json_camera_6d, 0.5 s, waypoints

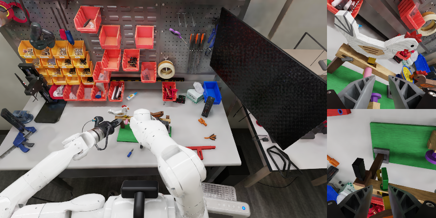R -26 89 1008, 23 14 96, -97 9 22, 22. L -253 73 976, 44 -33 83, 73 -41 -55, 19. Camera 1046, 3 -62 -78
{"right": {"position": [-0.026, 0.089, 1.008], "rotation": [0.057, 0.987, -0.153, -0.970, 0.091, 0.223], "gripper": 0.022}, "left": {"position": [-0.253, 0.073, 0.976], "rotation": [-0.526, -0.849, -0.058, 0.727, -0.413, -0.548], "gripper": 0.019}}

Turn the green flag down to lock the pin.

{"right": {"position": [-0.031, 0.097, 1.017], "rotation": [0.099, 0.981, -0.169, -0.951, 0.143, 0.276], "gripper": 0.022}, "left": {"position": [-0.252, 0.072, 0.975], "rotation": [-0.527, -0.848, -0.058, 0.725, -0.414, -0.551], "gripper": 0.018}}
